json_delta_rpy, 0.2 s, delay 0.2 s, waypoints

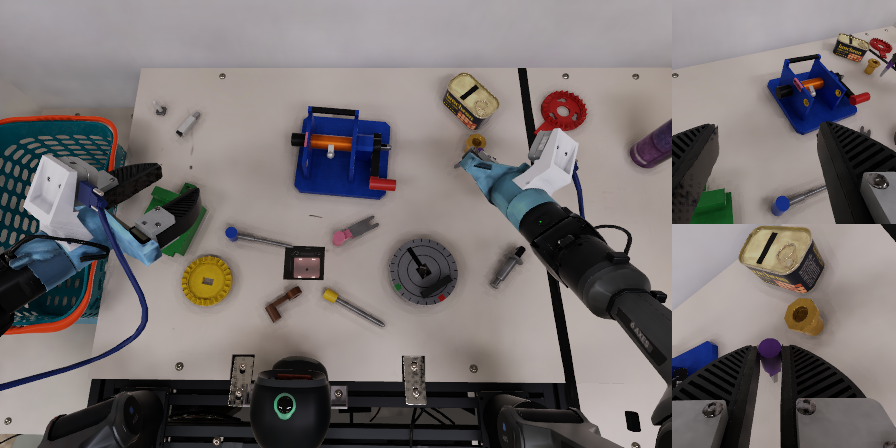R 403 -254 87, 78 15 -61, -24 -83 -51, 14. L 309 199 193, 70 -56 -44, -54 -82 19, 67. Camera 109 -27 685, 29 1 -96, 1 -100 -1

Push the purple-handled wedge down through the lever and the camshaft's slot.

{"right": {"position": {"x": 10.5, "y": 43.7, "z": 12.3}, "rotation": {"roll": -9.3, "pitch": -5.5, "yaw": 19.2}, "grip": 0.00}, "left": {"position": {"x": 0.0, "y": -0.8, "z": -0.8}, "rotation": {"roll": -0.1, "pitch": 0.4, "yaw": 0.3}}}
